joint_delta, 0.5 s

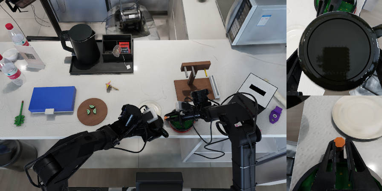R joints 15 132 -66 -8 59 -55, 366 -80 38, -1 90 -44, 100 -1 -4, 14. L joints -44 110 -56 -17 -15 13, 297 -13 127, 35 -70 -62, -90 -44 -1, 83. Camera 2 28 918, 48 1 -88, 1 -100 0

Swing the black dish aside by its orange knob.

R495498501504500503495 L500500500500500500459
